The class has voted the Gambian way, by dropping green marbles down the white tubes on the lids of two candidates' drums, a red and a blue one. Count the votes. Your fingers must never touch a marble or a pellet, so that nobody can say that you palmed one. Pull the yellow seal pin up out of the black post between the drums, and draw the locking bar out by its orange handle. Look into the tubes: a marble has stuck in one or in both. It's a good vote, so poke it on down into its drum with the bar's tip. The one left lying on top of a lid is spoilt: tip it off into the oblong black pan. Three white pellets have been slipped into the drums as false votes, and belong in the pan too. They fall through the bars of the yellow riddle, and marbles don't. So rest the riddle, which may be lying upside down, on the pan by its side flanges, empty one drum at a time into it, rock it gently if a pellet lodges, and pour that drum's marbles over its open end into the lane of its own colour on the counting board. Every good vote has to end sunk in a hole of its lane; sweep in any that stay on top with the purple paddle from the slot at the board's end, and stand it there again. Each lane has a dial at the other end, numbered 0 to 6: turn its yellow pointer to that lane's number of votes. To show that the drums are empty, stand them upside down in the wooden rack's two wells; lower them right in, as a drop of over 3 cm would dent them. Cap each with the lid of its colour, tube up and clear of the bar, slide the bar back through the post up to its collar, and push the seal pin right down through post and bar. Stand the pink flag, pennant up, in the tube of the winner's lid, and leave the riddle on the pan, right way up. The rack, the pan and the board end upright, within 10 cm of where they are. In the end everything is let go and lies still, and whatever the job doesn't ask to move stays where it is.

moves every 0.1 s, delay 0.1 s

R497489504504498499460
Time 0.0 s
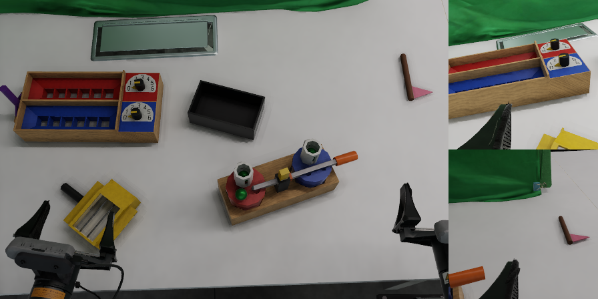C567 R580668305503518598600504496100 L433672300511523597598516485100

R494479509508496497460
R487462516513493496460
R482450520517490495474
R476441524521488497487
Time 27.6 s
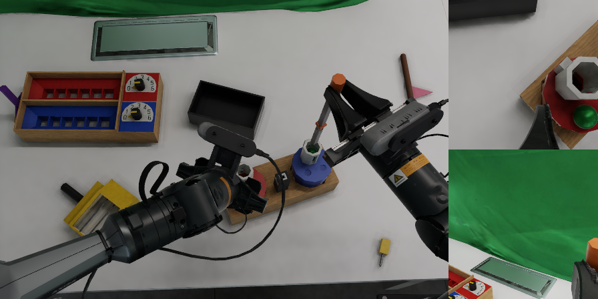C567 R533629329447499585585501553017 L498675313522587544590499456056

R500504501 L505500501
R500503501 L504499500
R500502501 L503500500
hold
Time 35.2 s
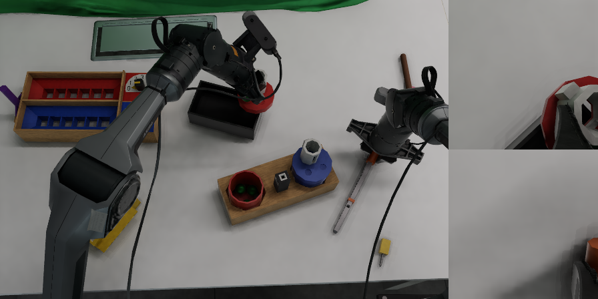C567 R570711335502600503585500448017 L510684367544586524549499413032

hold
hold
hold
R500500500500500500539 L499503500500500496490
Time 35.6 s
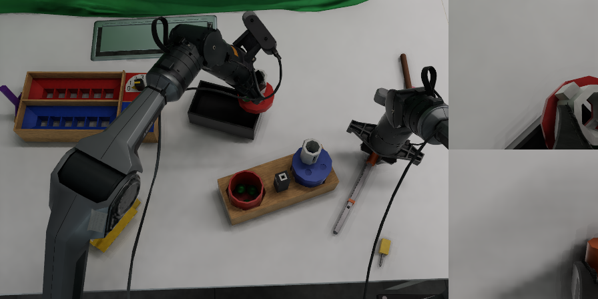C567 R570711335502600502585500448017 L510684367544586524549499413032

R500500500500500500539 L497506501499500491490
R500500500500500500528 L493503502498500484490
R500500500500500500509 L490495503497500479490
R499491500 L489489504497500475490
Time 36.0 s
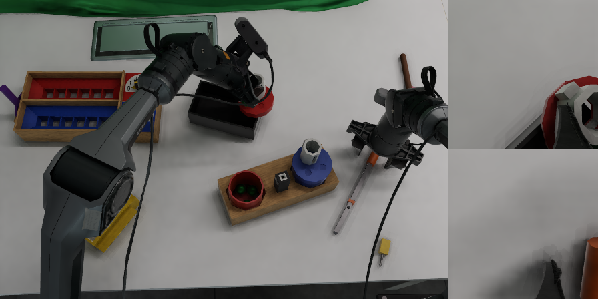C567 R570711335502600502585500448054 L509688366554582521548491413032

R499482500 L489487504497500474490
R494466492504494500500 L489489503496500473490
R488451487510488500500 L490491502496501473490
R477445476515478499500 L490492500496502473490
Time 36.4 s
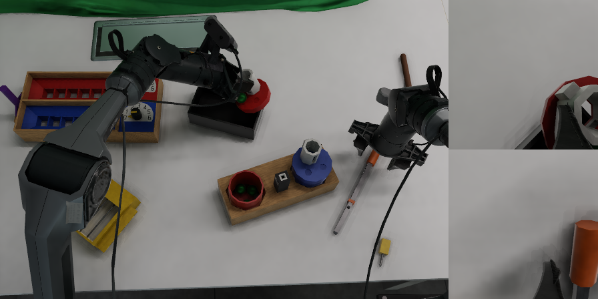C567 R570705332502600503586500449055 L504686369574563521546474415032

R470447465517471498500 L491496497495503473490
R465451467519467496500 L493499495495503477490
R462453473520466496500 L495499495496503480490
R457457487521466496500 L498498494497503487490
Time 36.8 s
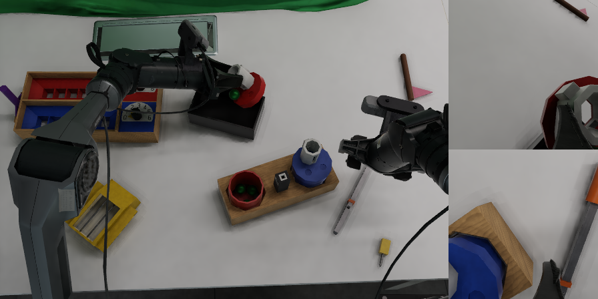C567 R559688322498598521597507478055 L500685370588542520538460416032

R454459496521466496500 L501497494498503493490
R452466508521467496500 L502497493499503497490
R450470518521469498500 L502497493499504498490
R461482524517478500500 L502498493499504498490
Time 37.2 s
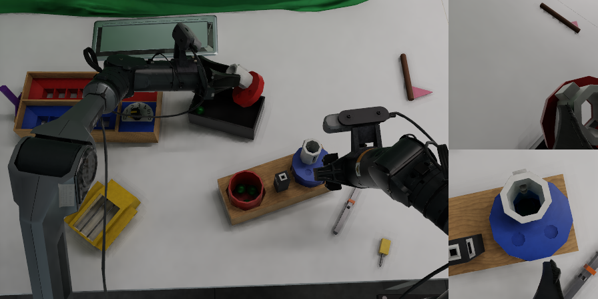C567 R544678318491593537599503516055 L499685371591536520535457417032

R472495524513485500500 L502497493499503498490
R485500518508492500500 L501498495
R491498512506495501500 L501499497
R495496507504497501500 L500499498
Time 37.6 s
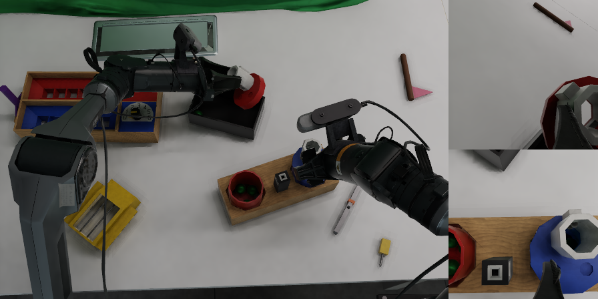C567 R536677323485588545595501530055 L500685369592535518533456416032

R496496505503498500500
R497497505503498500500
R497497505503498500500
R497497504
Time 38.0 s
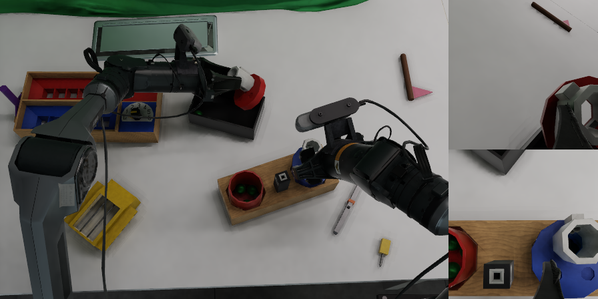C567 R536677324484588546595500531055 L500685369592535517532456416032

R498498503
R499498502
hold
hold
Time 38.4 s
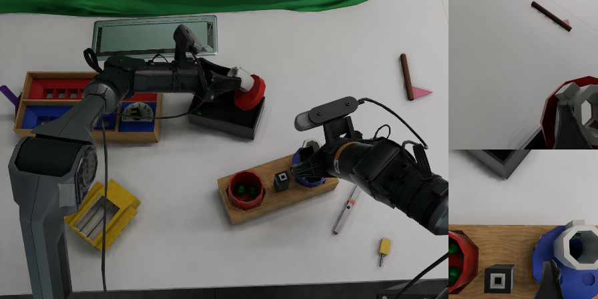C567 R535676325484587547595500532055 L500685369592535517532456416032

R498504504 L499490499
R496509507 L498481497
R496513510500499500500 L488482479500496508490
R497515510 L478488461500492516490
R498516509 L465501448500489524490
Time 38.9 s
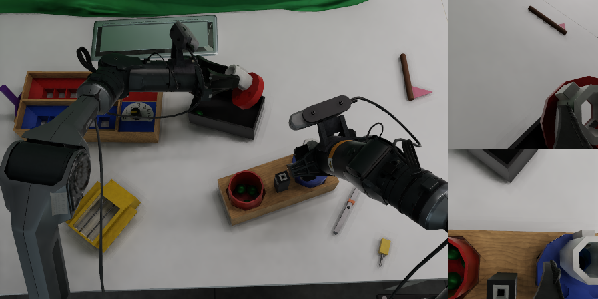C567 R533679327483587547594500534055 L498680365591538519536457417032

R499516507 L457510445500486529490
R502512504 L448517449500485531490
R503507501 L442520454501485532490
R504504499 L433523465502485532490
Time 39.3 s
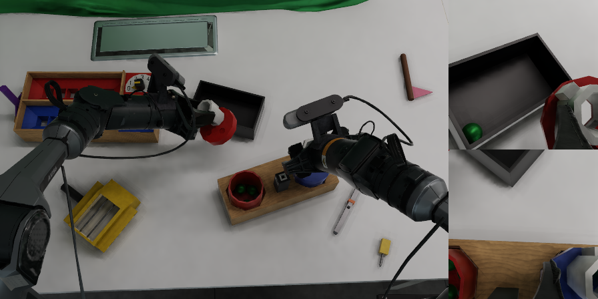C567 R532683329482586547594500535055 L483681345572563530558470424032

R504504499 L428524473502484532490
R504504499 L434528484502486527490
R504503498 L441531492502488523490
R503503498 L461532499503492515490
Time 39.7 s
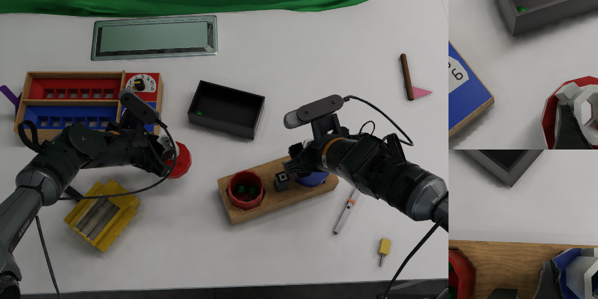C567 R532683329483587547594500535055 L463689333543582536575490434032

R502502499 L477531503503495509490
L489525506503497505490
L494521507502498503490
L496513506502499502490
